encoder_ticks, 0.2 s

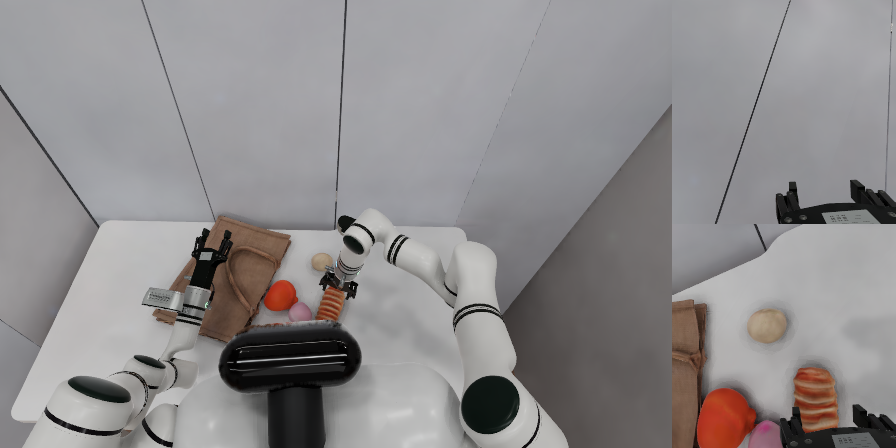R joints 70 99 -134 -58 68 69 72, 415 -65 96, 15 12 -98, -32 -93 -17, 59. L joints -30 -117 0 -7 -101 -86 153, 496 241 228, 93 -19 30, -28 -92 27, 59. Camera -95 -26 1018, 62 -3 -78, -2 -100 3
2846,3174,522,1386,2820,2832,2862,59,1703,712,2052,1964,902,1067,3786,59

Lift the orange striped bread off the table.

2844,3198,520,1430,2816,2811,2840,59,1703,712,2052,1964,902,1067,3786,59
